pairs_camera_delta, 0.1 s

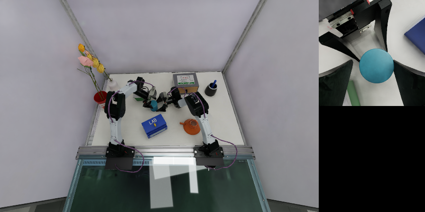R -26 6 1074, -96 29 -4, 28 85 -45, 71. L -45 -26 1039, 81 44 39, -25 85 -46, 87. Camera 962, -3 -50 -87

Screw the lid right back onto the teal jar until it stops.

R: position x=+3 y=+1 z=+13 rotation rx=-2.1 ry=+3.2 rz=+1.6 grip=+1 | L: position x=-1 y=+1 z=-7 rotation rx=-0.8 ry=-0.6 rz=+0.2 grip=-1
